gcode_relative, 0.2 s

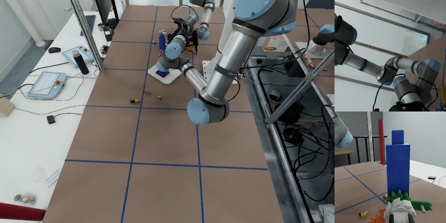R 413 -24 237, 59 77 -26, 79 -61 -3, 22. L 293 78 414, -30 -94 -17, -23 24 -94, 60. Camera 383 1114 1006, 2 -57 -82, -100 -4 0

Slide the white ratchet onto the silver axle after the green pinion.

T1 G91 G1 X3.2 Y3.9 Z0.2 A0.0 B0.0 C0.0 S0.4
